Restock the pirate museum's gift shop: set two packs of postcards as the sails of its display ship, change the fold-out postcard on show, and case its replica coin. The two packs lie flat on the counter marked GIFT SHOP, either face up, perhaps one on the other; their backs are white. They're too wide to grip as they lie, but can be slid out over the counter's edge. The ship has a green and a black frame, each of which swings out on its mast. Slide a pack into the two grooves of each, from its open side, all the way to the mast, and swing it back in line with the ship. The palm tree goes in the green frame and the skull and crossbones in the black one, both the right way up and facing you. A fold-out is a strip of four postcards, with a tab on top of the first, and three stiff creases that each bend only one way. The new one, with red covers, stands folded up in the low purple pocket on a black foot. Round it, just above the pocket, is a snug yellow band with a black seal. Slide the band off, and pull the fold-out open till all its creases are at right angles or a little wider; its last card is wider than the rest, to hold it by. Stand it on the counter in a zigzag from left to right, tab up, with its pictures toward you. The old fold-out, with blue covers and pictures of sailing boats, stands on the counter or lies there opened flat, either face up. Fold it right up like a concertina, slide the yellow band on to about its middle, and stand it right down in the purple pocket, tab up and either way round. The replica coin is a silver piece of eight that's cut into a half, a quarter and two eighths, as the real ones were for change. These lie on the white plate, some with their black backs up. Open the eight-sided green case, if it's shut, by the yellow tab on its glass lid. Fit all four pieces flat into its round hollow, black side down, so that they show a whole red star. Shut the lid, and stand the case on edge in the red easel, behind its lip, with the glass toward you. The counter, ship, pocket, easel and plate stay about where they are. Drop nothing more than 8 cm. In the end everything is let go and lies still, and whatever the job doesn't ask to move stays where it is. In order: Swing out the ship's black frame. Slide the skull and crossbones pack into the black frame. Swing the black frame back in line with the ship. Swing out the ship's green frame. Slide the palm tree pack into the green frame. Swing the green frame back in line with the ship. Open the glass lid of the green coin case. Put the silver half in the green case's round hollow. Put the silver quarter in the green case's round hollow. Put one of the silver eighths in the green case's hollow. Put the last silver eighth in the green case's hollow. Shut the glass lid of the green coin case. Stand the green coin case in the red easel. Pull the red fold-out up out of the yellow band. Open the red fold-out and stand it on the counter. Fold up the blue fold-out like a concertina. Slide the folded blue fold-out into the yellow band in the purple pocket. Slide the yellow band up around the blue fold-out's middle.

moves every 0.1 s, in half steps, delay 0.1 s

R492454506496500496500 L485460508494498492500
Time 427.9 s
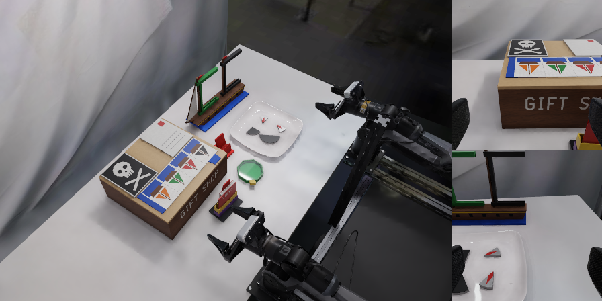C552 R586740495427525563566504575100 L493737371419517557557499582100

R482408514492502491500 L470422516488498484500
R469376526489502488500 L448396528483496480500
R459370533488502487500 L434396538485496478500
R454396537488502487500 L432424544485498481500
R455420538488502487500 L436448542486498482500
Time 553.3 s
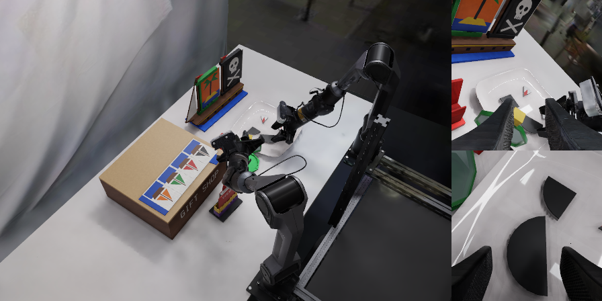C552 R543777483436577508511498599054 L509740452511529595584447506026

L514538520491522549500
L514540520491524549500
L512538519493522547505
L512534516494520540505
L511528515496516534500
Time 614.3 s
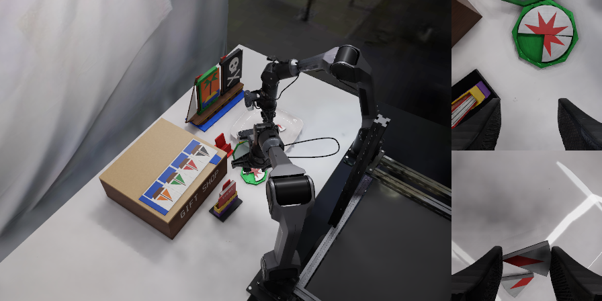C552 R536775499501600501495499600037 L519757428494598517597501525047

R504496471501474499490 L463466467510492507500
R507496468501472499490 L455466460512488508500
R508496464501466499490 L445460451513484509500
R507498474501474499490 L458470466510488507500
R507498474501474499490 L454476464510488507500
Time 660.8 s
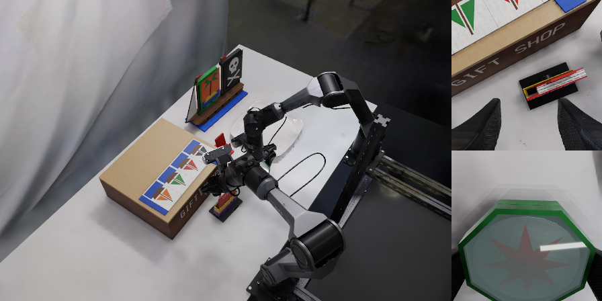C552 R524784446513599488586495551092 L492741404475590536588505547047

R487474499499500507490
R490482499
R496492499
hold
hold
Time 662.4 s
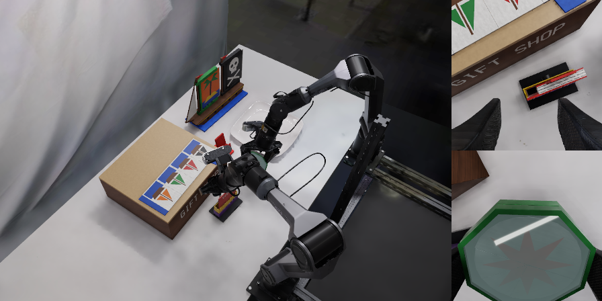C552 R521770446467590472582542538092 L492741404475590536588505547047

R459468558515528546490
R461470567521532543490
R461468570525532541490
R461466567526530542490
R459460560526528542490
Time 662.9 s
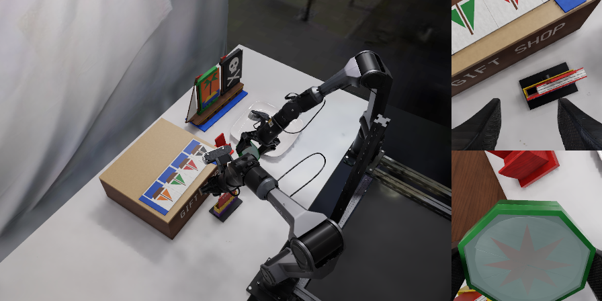C552 R516766456441580489575560529092 L492741404475590536588505547047

R456454558529526542490
R456450555533528541490
R459450555538528539490
R468458554543530533490
R475470552547530526490
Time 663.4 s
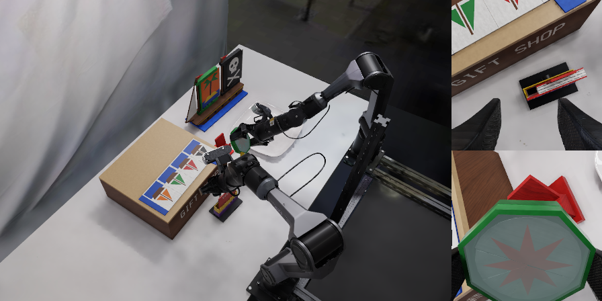C552 R510758464423563512564571530092 L492741404475590536588505547047

R478478545549532520490
R478478539549532520490
R474474535549532520490
R474472533551532521490
R464476532547528526490
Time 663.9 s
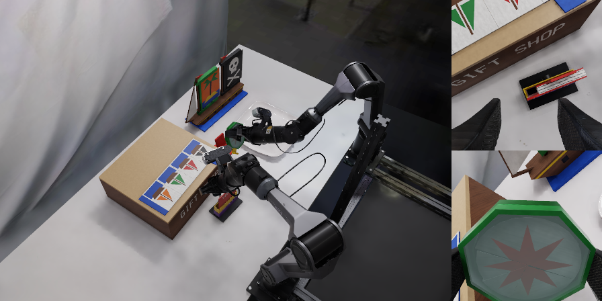C552 R505757468422548540562569538092 L492741404475590536588505547047

R461480529540524530490
R462480525533518529490
R470486522524512524490
R480488517519508517490
R485488514516506515490
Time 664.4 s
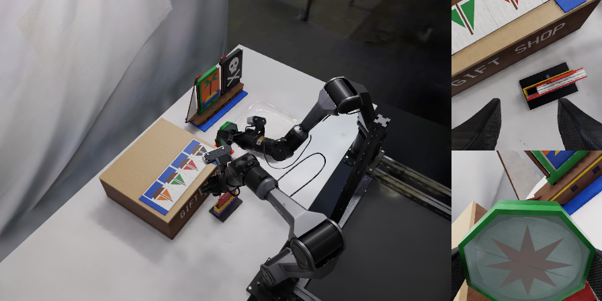C552 R499760470423532556559569542092 L492741404475590536588505547047

R489490515515504513490
R489488515515504513490
R488488516515504513490
R488486519515504513490
R491482519515504513490
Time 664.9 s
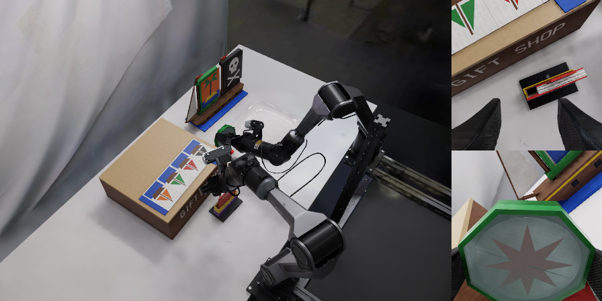C552 R497763470423530556558569543092 L492741404475590536588505547047

R495478517515504511490
R498478517513506509490
R498478517513506509490
R498478517513504509490
R499478516513504509490
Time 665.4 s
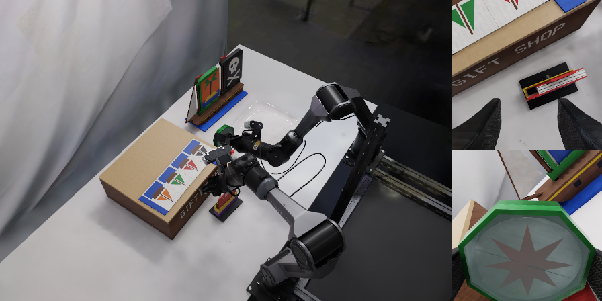C552 R496764470422528557557570543092 L492741404475590536588505547047

R499478516512504508490
R499482510509504508490
R500486506506502505490
R499492501
hold
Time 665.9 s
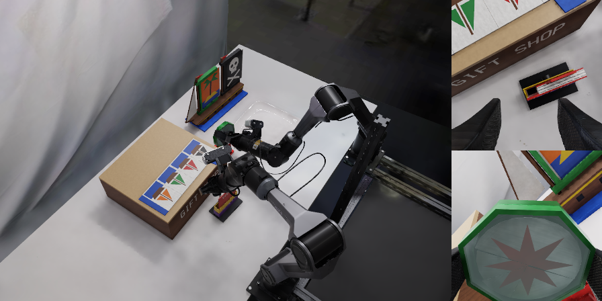C552 R496761472423522560555570546092 L492741404475590536588505547047

hold
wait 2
R495504503501500501490
R489506506503502503490
R486508509
R488506511503502503490
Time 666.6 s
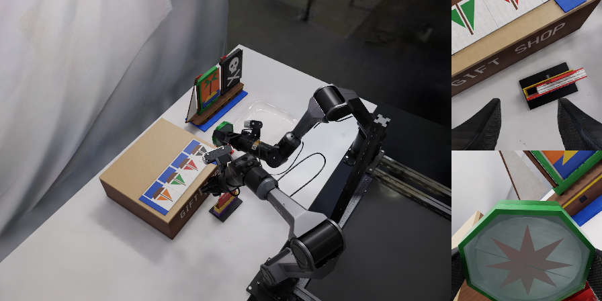C552 R495762472423520560555569547092 L492741404475590536588505547047

R493504507
R497504506
R500508503
R503512503
R504518501496502499490
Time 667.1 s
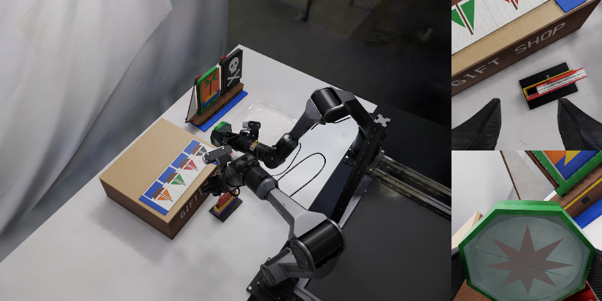C552 R494762473423519560554569548092 L492741404475590536588505547047

R506522500
R506526500496502496490
R505528497496500496490
R505522497
R505516497
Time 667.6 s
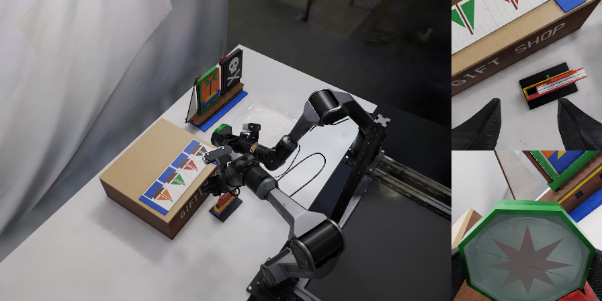C552 R494766473423520561555569547092 L492741404475590536588505547047

R504512496
R504510496
R504510496
R504510496
R504508496
R504508498498500496514
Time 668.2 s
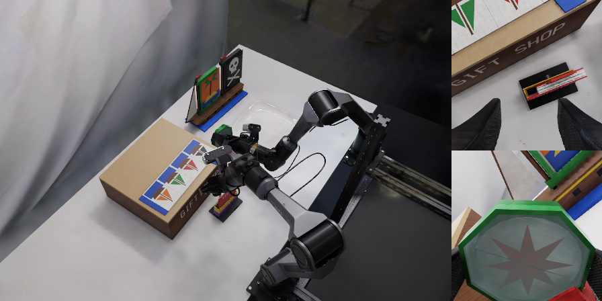C552 R494767473423521561555570546092 L492741404475590536588505547047

R503506500500500497508
R503504500500500497506
R501508499
R501510499
R501510499
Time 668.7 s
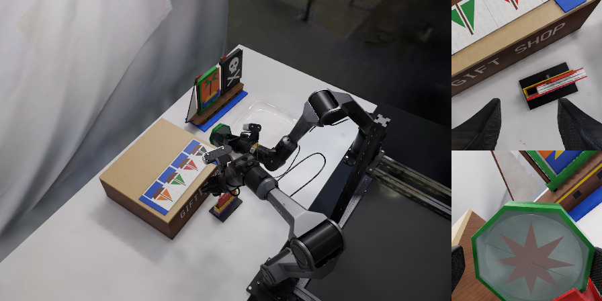C552 R494766474423520561555570546099 L492741404475590536588505547047

R501510499
R501510499
R512506489
R523502480
R530494476
R531492477
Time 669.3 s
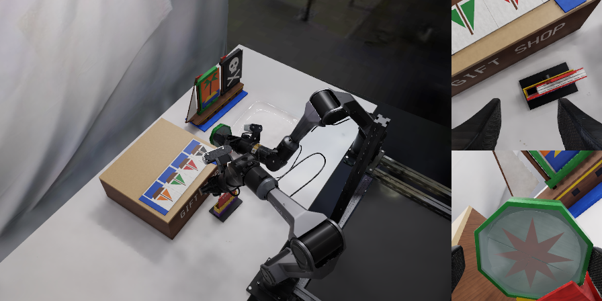C552 R496766472423521560555569546099 L492741404475590536588505547047

R529490483
R525494490
R522496496
R521498497
R521498497
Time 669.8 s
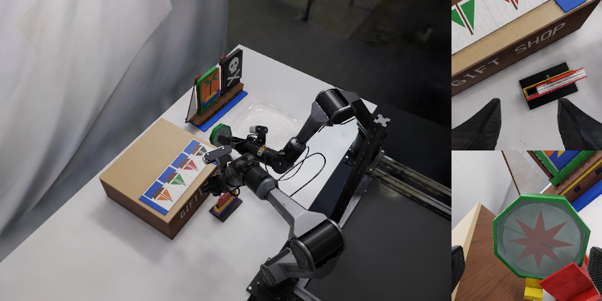C552 R500763467422521559554570547099 L492741404475590536588505547047

R521498497
R520500499
R514504502
R510506504
R509506505
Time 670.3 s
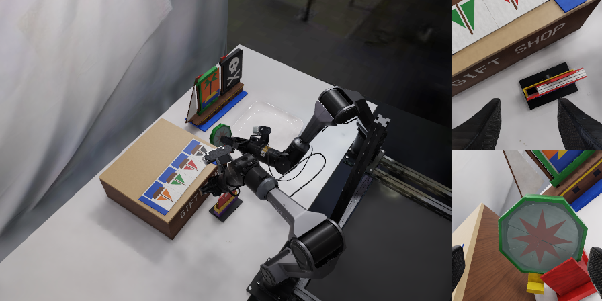C552 R502761466422521559554570547099 L492741404475590536588505547047

R507506507
R507506507
R507508507
R506506505
R504506504
R503506503
R501504501
